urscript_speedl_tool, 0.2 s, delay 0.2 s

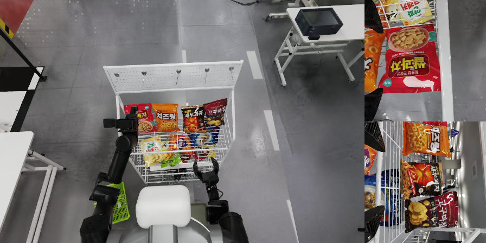R 139 1207 415, -18 8 98, 98 6 18, 94. L -262 1067 601, 3 82 57, 1 -58 82, 94. Camera 1269, 1 88 48, 100 -1 0

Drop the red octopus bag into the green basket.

speedl(in_tool([0.000, 0.000, 0.000, 0.00, 0.00, 0.00]), a=5) # right
rq_move(0) # right
speedl(in_tool([0.008, 0.042, 0.025, 0.09, 0.08, -0.04]), a=5) # left
rq_move(0) # left
